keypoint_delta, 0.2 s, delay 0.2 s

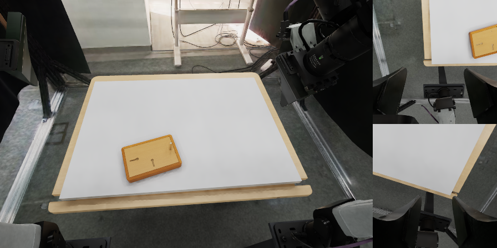R 266 316 332, -15 91 37, 91 -2 42, 46. L -330 248 291, -3 87 49, 100 1 5, 87. Camera 574, 3 79 61, 100 -4 0

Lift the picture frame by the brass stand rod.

R394559502492501474465500500
